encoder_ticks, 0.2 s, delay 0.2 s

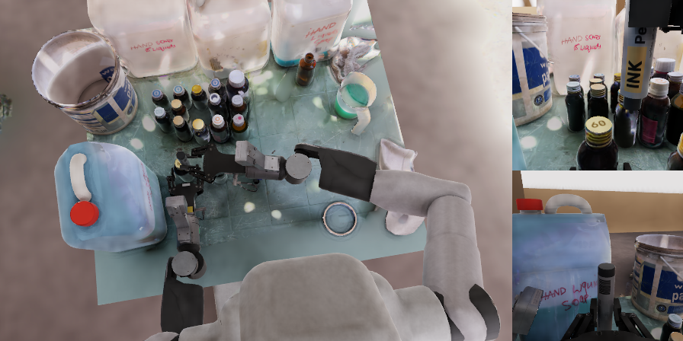R joints 44 29 -81 -92 49 -14 12, 378 184 218, 22 97 1, 98 -22 0, 19. L joints 32 9 7 -103 -6 -6 6, 401 213 46, 97 -4 -24, -4 -100 0, 59. Camera 121 63 1099, 23 -4 -97, -16 -99 0
2544,2377,1132,1000,2603,1894,2183,19,2409,2156,2131,877,1978,1976,2113,59

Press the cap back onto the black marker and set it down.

2478,2565,1196,941,2627,1833,2354,0,2591,2206,2139,754,1986,1926,2126,38
